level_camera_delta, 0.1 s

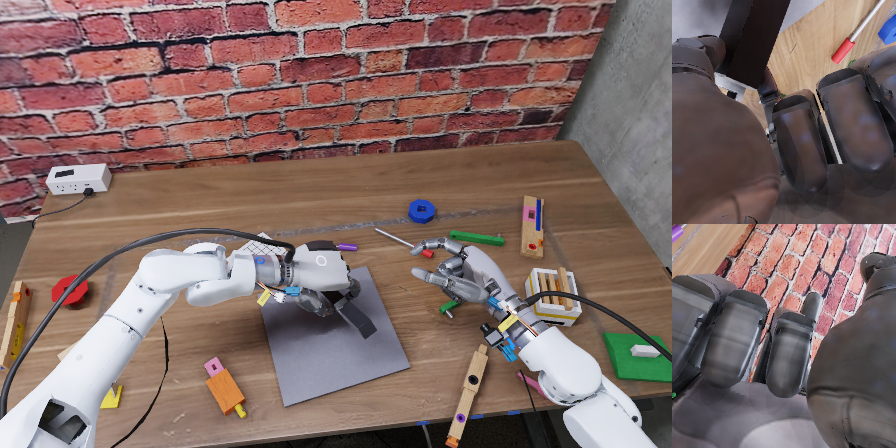R 138 650 463, -99 8 10, -11 -25 -96, 38, tips -60 -142 231, -56 -188 232, -26 -147 132, -5 -150 127, 11 -158 120. L 6 780 464, 11 96 24, 79 -24 56, 25, tips -71 151 216, -71 184 216, -34 149 119, -14 153 120, 4 157 115. Camera 873, 0 76 65, 100 0 0

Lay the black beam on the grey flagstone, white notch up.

R500500500500500500502t500500500i500500500 L495506502512509511475t500500500i500500500
